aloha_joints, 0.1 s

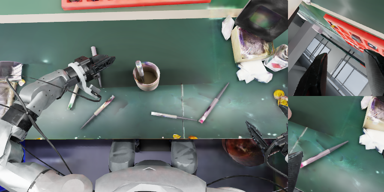R joints 28 -39 -70 -48 35 67 67, 164 -276 192, 74 32 -59, 40 -92 0, 82. L joints -53 77 -65 3 72 -19 21, 339 118 111, 54 -72 -43, 43 68 -60, 35. Camera 156 -9 701, 12 4 -99, -1 -100 -4
[-0.924, 1.348, -1.137, 0.044, 1.263, -0.330, 0.374, 0.43, 0.493, -0.684, -1.225, -0.834, 0.608, 1.176, 1.172, 1.00]

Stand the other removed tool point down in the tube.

[-1.014, 1.332, -1.151, 0.134, 1.162, -0.498, 0.204, 0.44, 0.493, -0.684, -1.225, -0.834, 0.608, 1.176, 1.172, 1.00]
